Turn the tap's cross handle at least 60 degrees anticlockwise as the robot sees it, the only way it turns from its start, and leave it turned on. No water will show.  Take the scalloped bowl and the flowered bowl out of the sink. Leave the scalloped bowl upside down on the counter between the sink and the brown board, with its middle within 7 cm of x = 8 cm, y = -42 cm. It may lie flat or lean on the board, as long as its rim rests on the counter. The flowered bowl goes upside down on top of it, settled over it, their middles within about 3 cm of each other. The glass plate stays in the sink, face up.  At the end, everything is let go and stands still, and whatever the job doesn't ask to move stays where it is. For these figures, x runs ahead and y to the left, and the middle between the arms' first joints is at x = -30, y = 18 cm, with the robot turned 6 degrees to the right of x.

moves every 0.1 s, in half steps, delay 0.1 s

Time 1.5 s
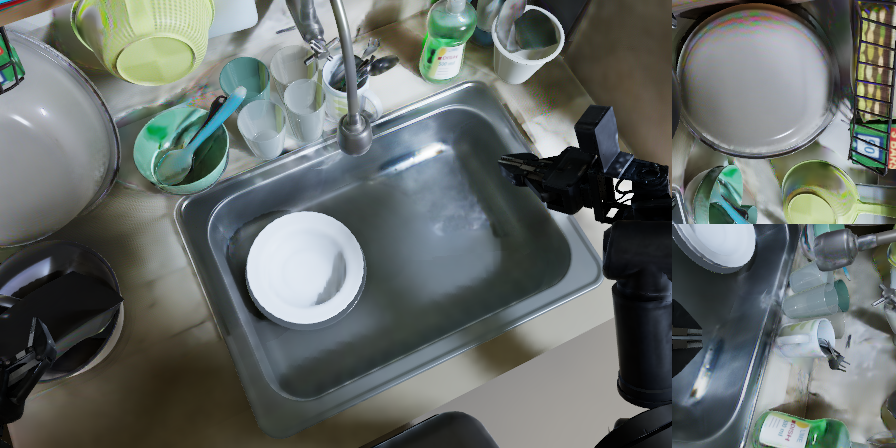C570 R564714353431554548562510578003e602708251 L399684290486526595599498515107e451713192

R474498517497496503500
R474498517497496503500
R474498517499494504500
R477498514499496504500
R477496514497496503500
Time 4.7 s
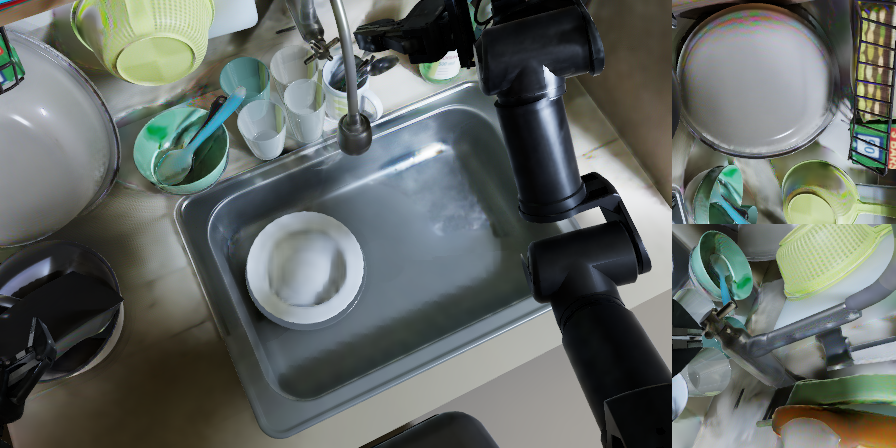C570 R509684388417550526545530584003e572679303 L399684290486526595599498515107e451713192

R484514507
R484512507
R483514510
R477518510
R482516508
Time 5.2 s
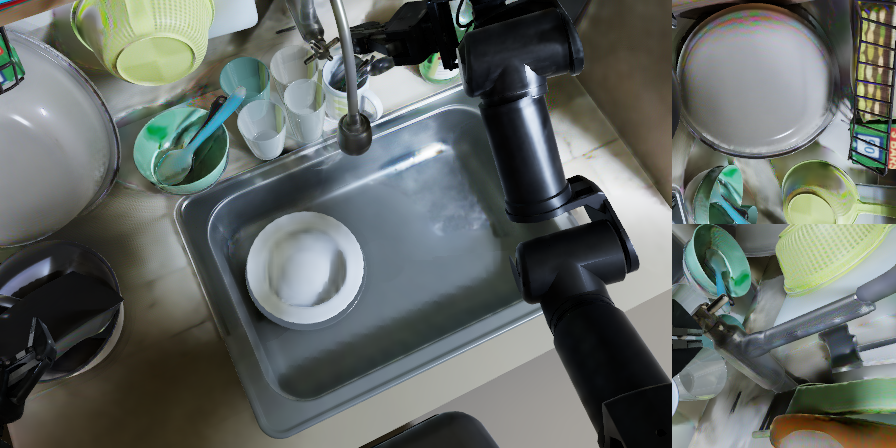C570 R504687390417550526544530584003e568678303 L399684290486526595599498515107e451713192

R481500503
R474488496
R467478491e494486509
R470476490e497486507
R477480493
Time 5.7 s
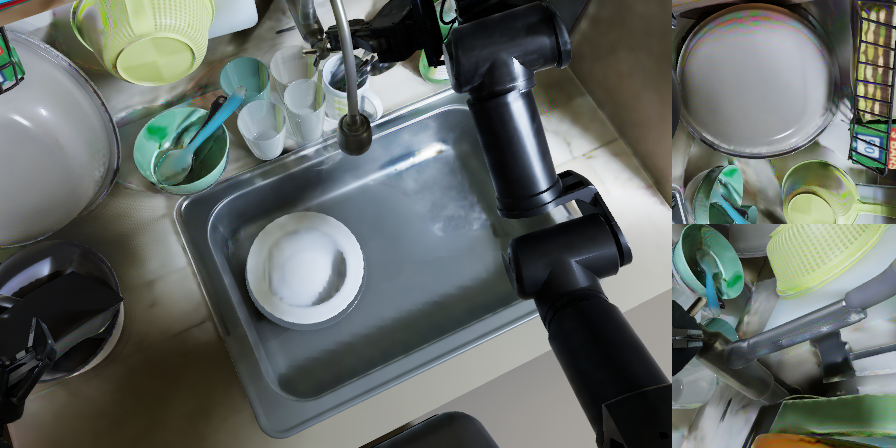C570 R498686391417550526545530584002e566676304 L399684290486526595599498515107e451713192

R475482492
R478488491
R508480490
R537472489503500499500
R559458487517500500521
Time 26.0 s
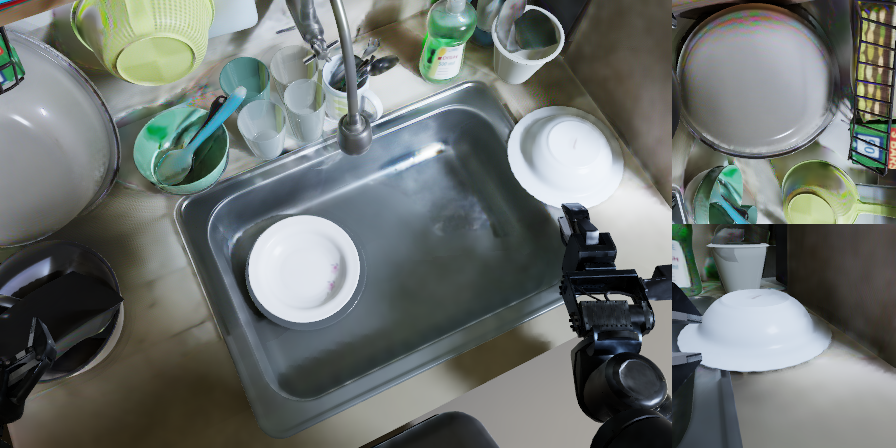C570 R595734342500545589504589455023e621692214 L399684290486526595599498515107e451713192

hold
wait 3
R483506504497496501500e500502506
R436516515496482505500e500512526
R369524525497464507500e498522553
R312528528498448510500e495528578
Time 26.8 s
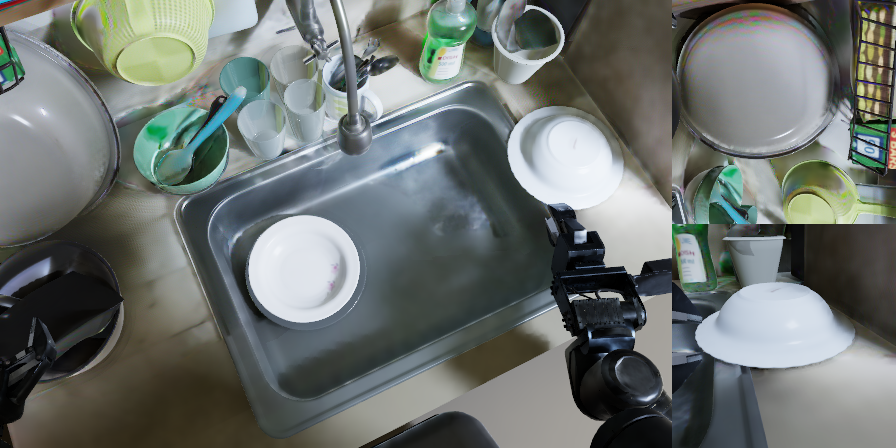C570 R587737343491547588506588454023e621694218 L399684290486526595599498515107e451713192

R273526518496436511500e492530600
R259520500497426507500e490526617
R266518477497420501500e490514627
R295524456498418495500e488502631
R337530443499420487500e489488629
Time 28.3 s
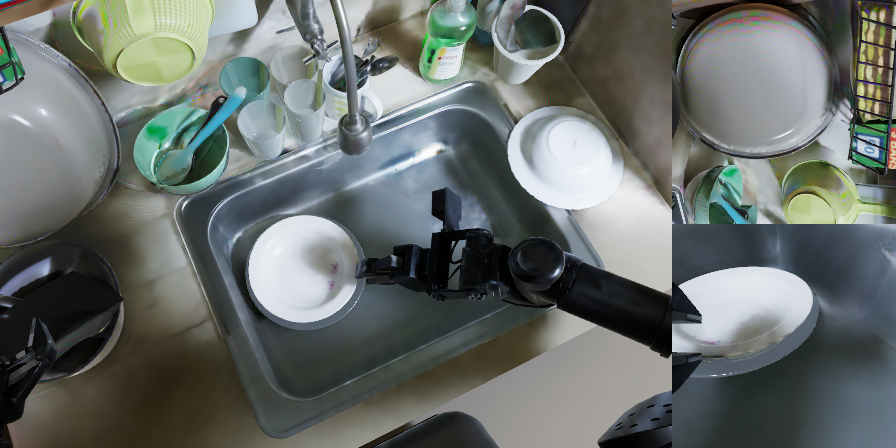C570 R513758323427567512566574489023e618689274 L399684290486526595599498515107e451713192

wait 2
R499512502
R497524503
R494522500
R487518499
R480516501
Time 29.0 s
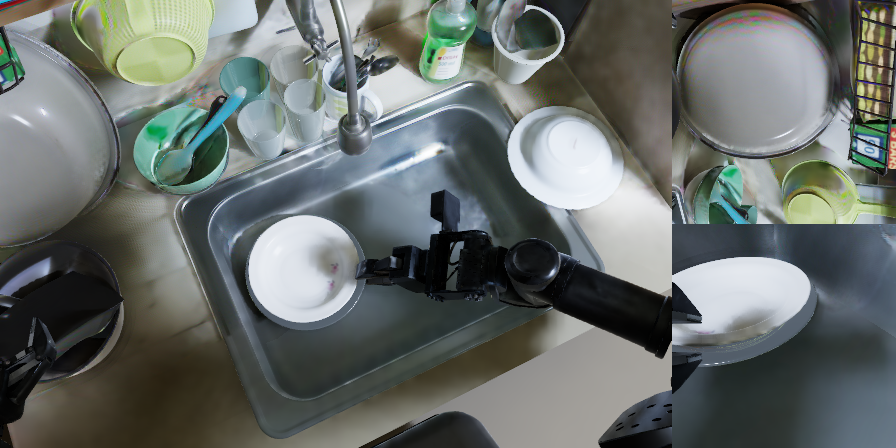C570 R513762324427567512567574489023e616691274 L399684290486526595599498515107e451713192

R480512501
R484508502
R487504501
R485498500
R485498500
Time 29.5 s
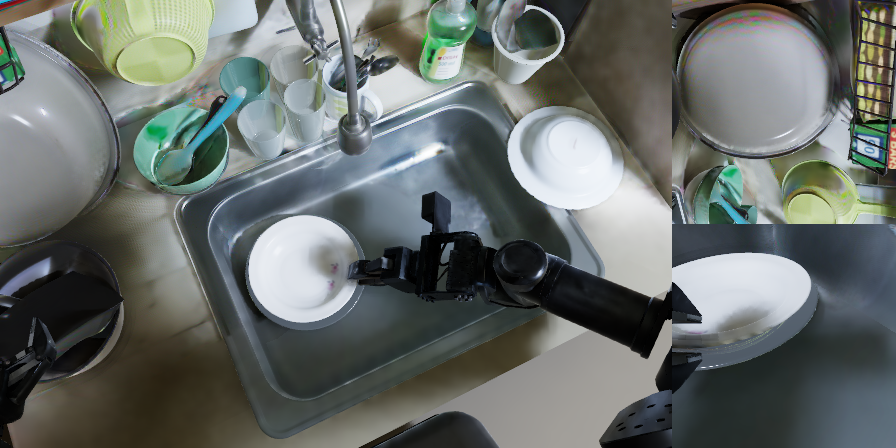C570 R509764324427567512566574489023e612693275 L399684290486526595599498515107e451713192

R484498502
R484502502
R483506504
R486508503
R488506502
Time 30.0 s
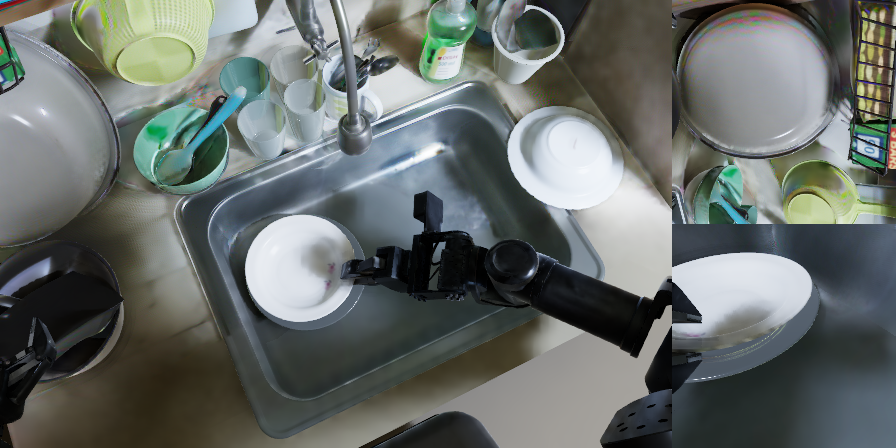C570 R506765324427567512567574489023e610694275 L399684290486526595599498515107e451713192

R494502500
hold
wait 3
R501502498501500503491
R503504499501500503491
R507508499500500500487
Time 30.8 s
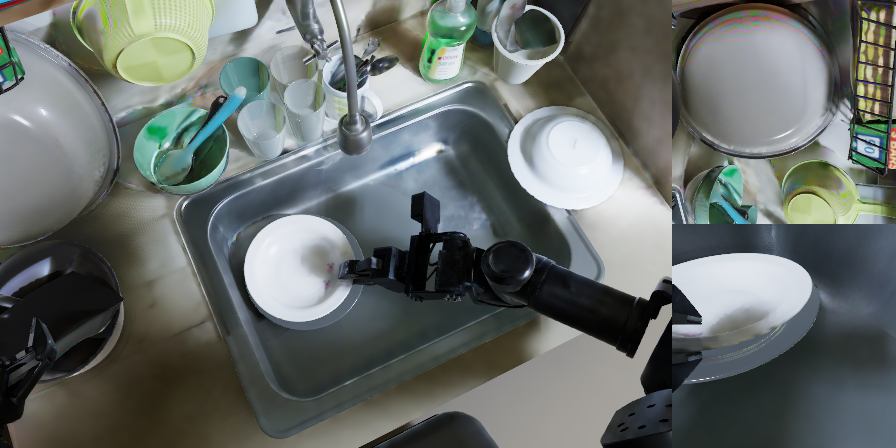C570 R505766324426567512566575489019e609695275 L399684290486526595599498515107e451713192

R509508499499500497491
R507506499498500499488
R504504500500500500491
R504504500501500498491
R504504500501500498491
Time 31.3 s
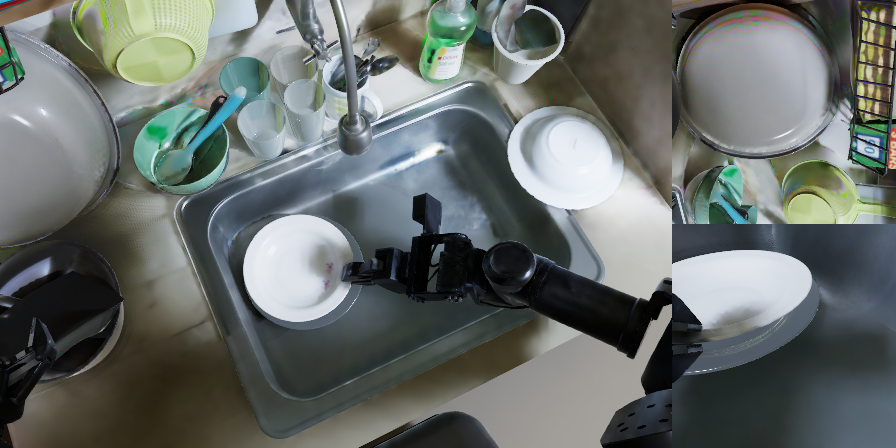C570 R506766324426566512565575489010e609695275 L399684290486526595599498515107e451713192

R504504500
R504498500
R503494499
R502490501499500502491
R499488502
R499480502500500504492
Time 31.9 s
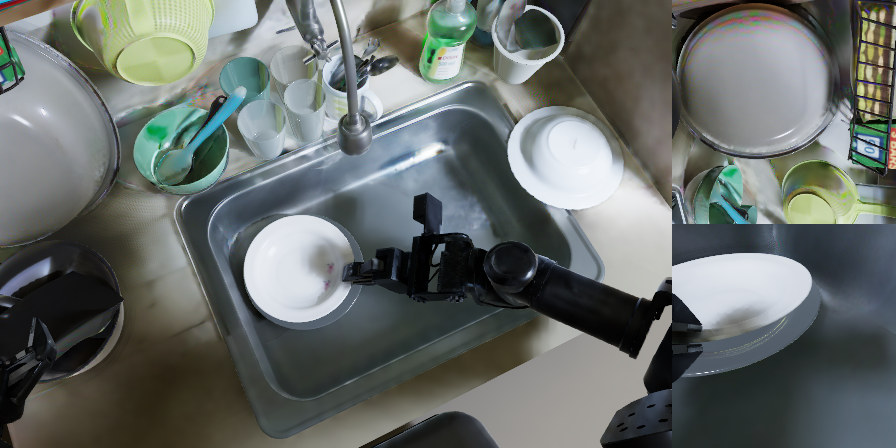C570 R506766324426566512566575490010e610694275 L399684290486526595599498515107e451713192

R497474501501500509492
R497470503503500514492
R495466502502500516493
R495460502502500516494
R494454504503500519495
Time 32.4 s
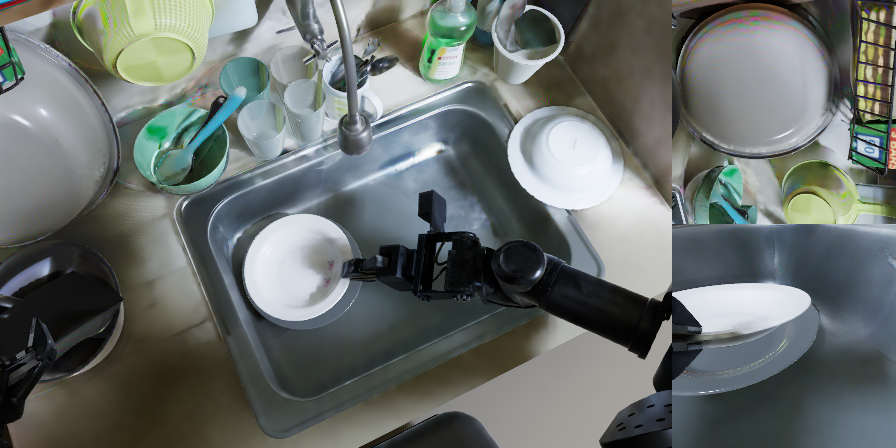C570 R505759324420559513558581491006e613693274 L399684290486526595599498515107e451713192

R497446503502500516496
R499442502502502512500
R499458504501500507500
R499480504
R497492503
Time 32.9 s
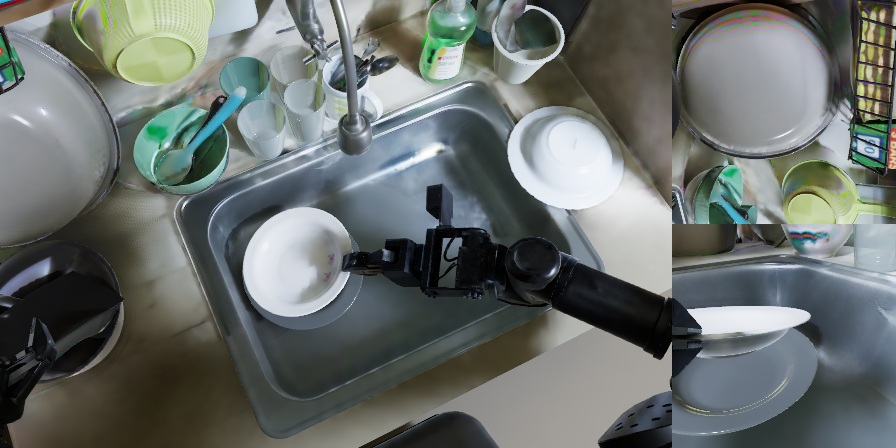C570 R505750324415551513550586492004e616691273 L399684290486526595599498515107e451713192

R496490505
R496490505
R496490505
R497492503
R497494503
R497496501
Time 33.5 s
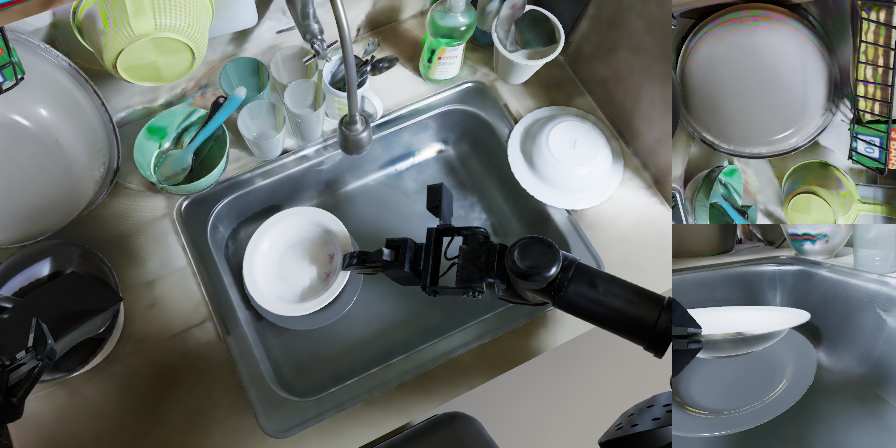C570 R505749325415551513550586492004e616690273 L399684290486526595599498515107e451713192

hold
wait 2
R512492503504500495497
R523484507508498490497
R546474514515496480497
R560466518518494473497
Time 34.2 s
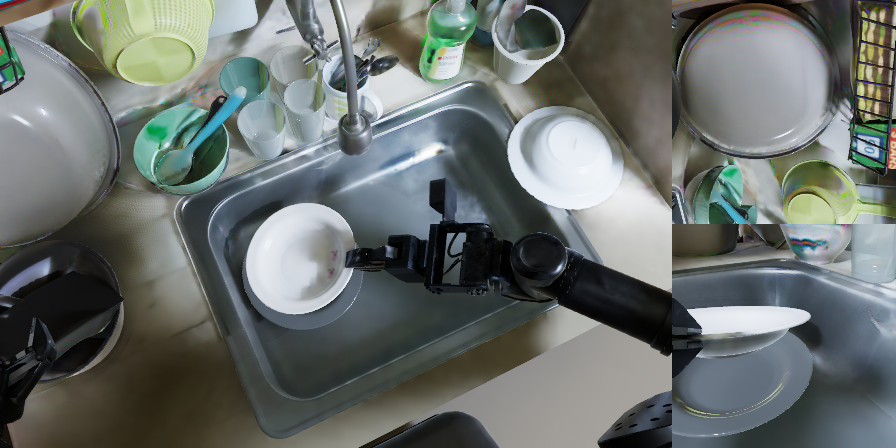C570 R508746325417554514554584496004e619687274 L399684290486526595599498515107e451713192

R571456522519492469497
R575454524520490467497
R574452525519486464497
R573450527518486466497
R574446530517486468497
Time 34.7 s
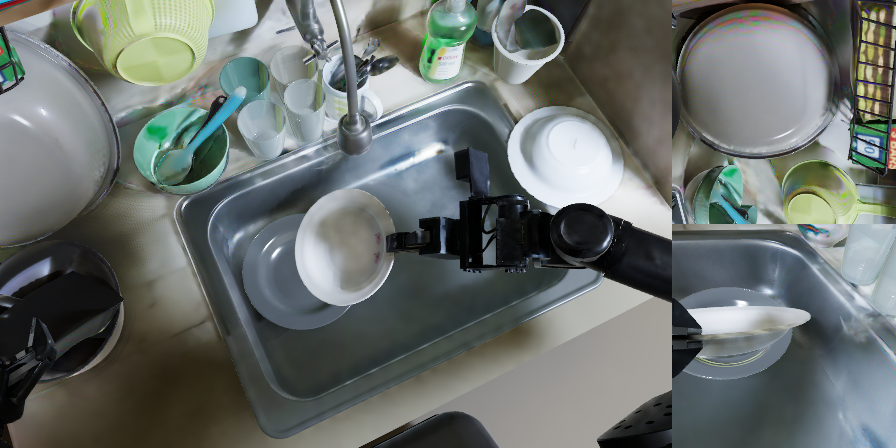C570 R525736330433573516575565513004e628672278 L399684290486526595599498515107e451713192

R579446530516486465497
R578444531516484465497
R576440535517482468497
R578436538520480471497
R579436540521480474497
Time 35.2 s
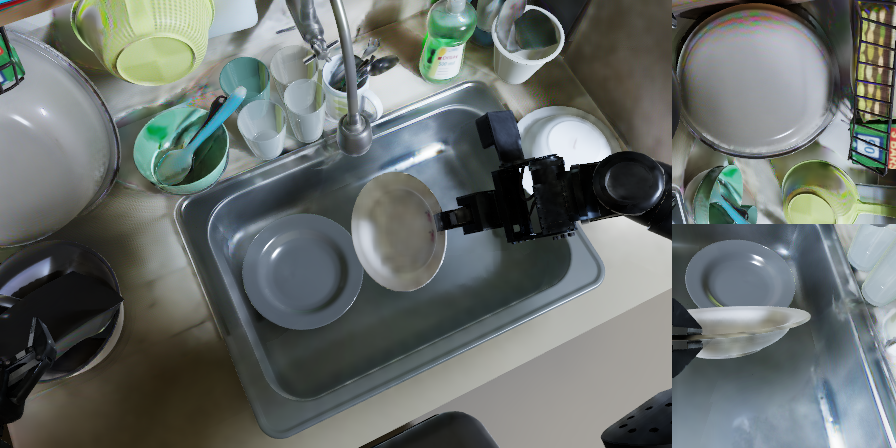C570 R543723334453587517585539534004e633656281 L399684290486526595599498515107e451713192

R579436540524478477497
R575436539525478480497
R570438535529480481497
R563442530531480482497
R560448526531480482497
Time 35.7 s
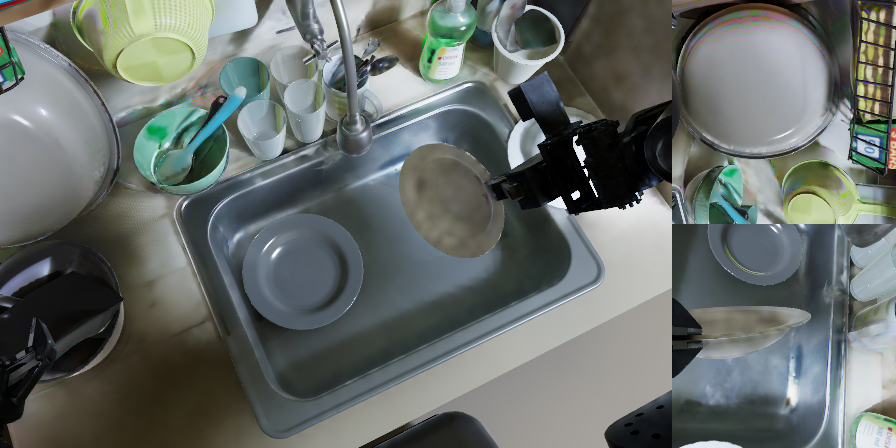C570 R560708342464589527580515557004e637640279 L399684290486526595599498515107e451713192

R558454523531482482497
R552458521533486481497
R548460519534488479497
R543464517532488479497
R538466518532490479497
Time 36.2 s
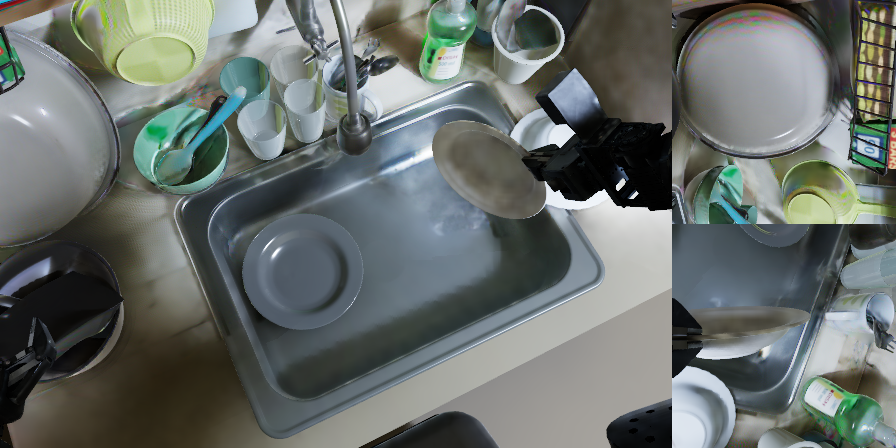C570 R571697347471584546570486570004e640619269 L399684290486526595599498515107e451713192

R536468517532490479497
R536472517531490476497
R536478517529492475497
R533482515527494476497
R524488510517496483497
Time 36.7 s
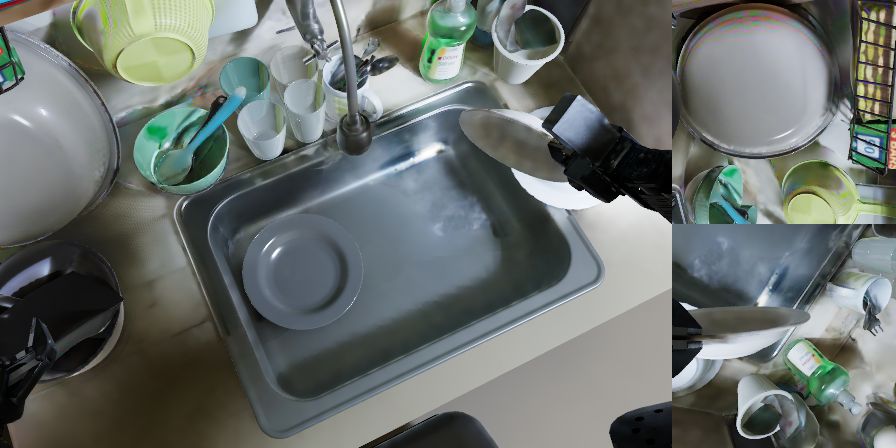C570 R579691350481574564557455569004e640611263 L399684290486526595599498515107e451713192

R524490510518494481497
R532492513525494476497
R527496509517496483497
R524502505516496483497
R532500511522494477497
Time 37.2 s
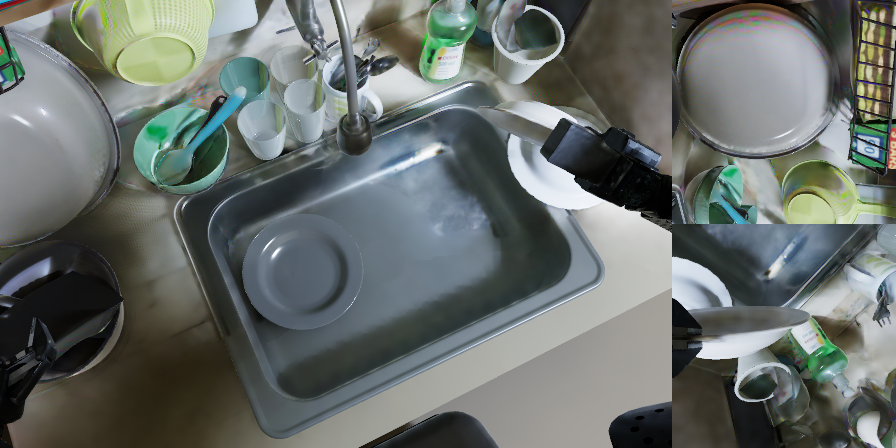C570 R584689352488566575545437563004e639609261 L399684290486526595599498515107e451713192

R526504506516496483497
R525510503513496484497
R527508509519494480497
R529512507518494481497
R527518502517494485497
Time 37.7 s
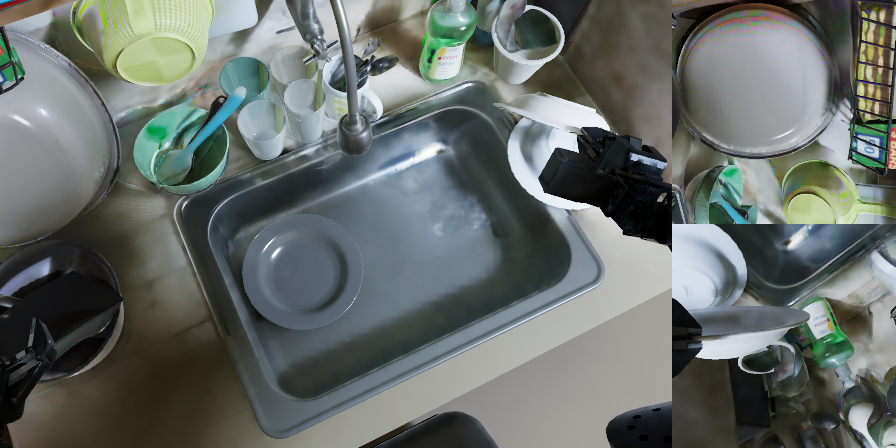C570 R589690353494555583530421554004e639608262 L399684290486526595599498515107e451713192

R527520502517494485497
R526524500516494487497
R521522502513496488497
R523524503513496490497
R521522502514494493497
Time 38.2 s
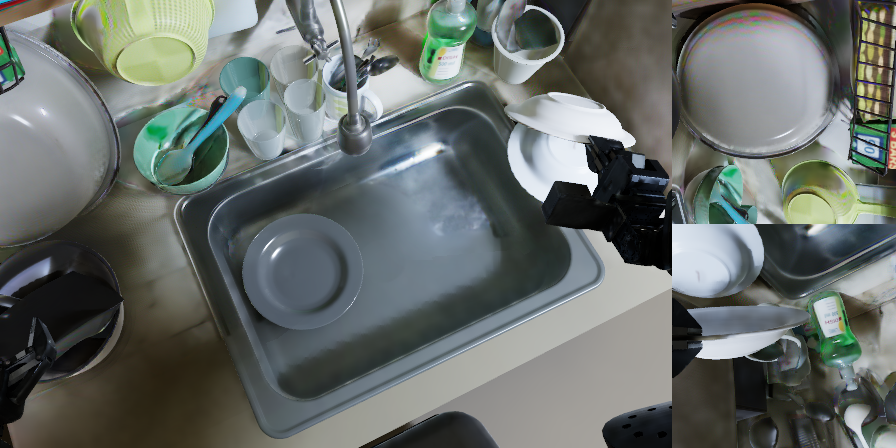C570 R593695353494545589519413546004e638609264 L399684290486526595599498515107e451713192

R523526501514494493497
R523526501514494493497
R522526500514494493497
R522526500514494493497
R522526500513494494497
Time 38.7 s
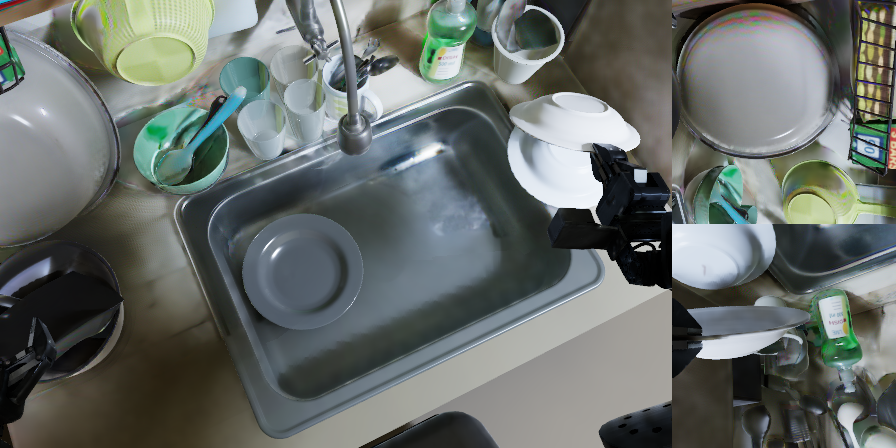C570 R597701354490534594511407535004e639614267 L399684290486526595599498515107e451713192

R520526499511494494497
R520522499511494494497
R517518500511496494497
R517518500510496496497
R511512500508496497497
